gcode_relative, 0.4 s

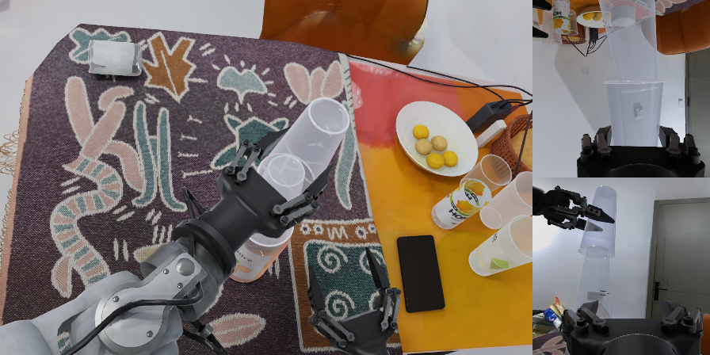R 347 -120 217, 95 23 22, 21 -97 11, 89. L 436 -34 368, 67 -74 -5, 75 67 1, 65. Camera 146 192 865, 43 -29 -85, -13 -96 26

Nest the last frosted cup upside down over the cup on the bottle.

T1 G91 G1 X0.0 Y0.0 Z0.0 A0.0 B0.0 C0.0 S89.4
T2 G91 G1 X-6.8 Y-5.6 Z-68.1 A0.4 B0.8 C-0.2 S59.6
